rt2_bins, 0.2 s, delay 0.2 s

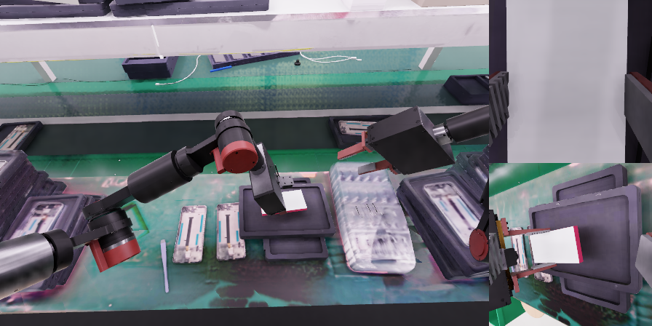R 447 -242 214, 28 60 -75, -8 -76 -64, 70. L 425 -79 94, 4 -37 -93, -99 -11 0, 55. Base. Head 0 50. Camera 106 1 627, 65 1 -76, -2 -100 -3

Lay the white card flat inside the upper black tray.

0 128 128 128 128 128 128 0 127 128 120 128 129 128 78 128 128 128 128 128
